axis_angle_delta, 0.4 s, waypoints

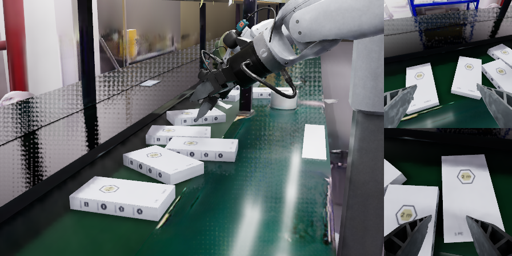R 462 -51 87, 55 6 -83, 12 -99 0, 45. L 354 302 221, 79 -20 -58, -26 -96 -2, 83. Camera 154 1113 397, 26 -92 -28, -96 -27 0

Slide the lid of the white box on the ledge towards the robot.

right position: 1.4 2.3 -0.9; rotation: 0.01 0.03 -1.00 0.5; gripper: 4.4
